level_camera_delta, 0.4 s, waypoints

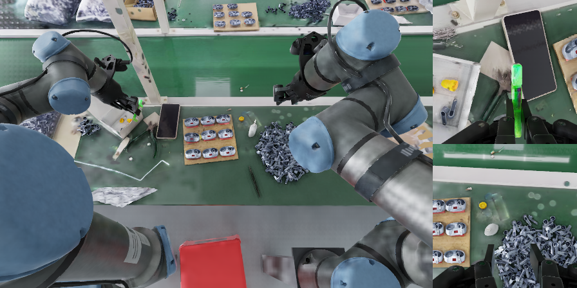R 196 511 390, -12 94 32, 99 9 10, 40. L -291 631 438, 29 95 8, 93 -26 -27, 9. Camera 759, -1 90 44, 100 1 0

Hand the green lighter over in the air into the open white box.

R540496488505502491499 L399556517514520536491
